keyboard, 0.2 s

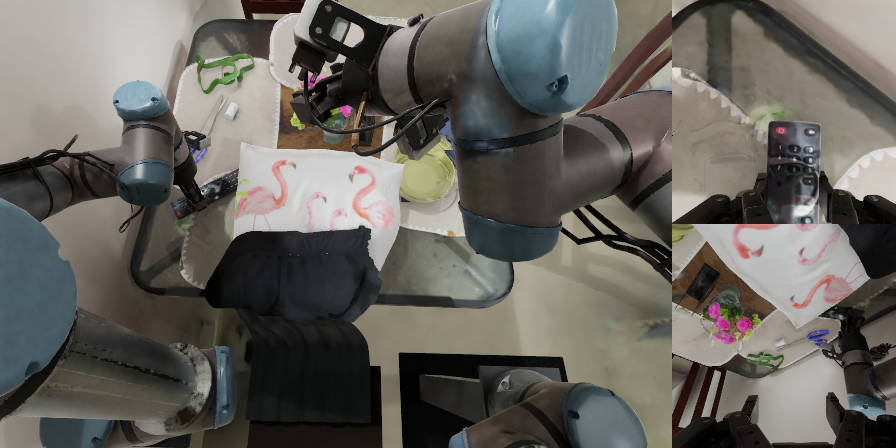R -25 344 345, -53 64 55, -73 0 -69, 64. L -342 725 371, -8 99 -6, -60 0 80, 46. Camera 760, 0 92 39, 100 0 0

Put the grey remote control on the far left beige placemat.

L> a5 r24 s2 j1 x40
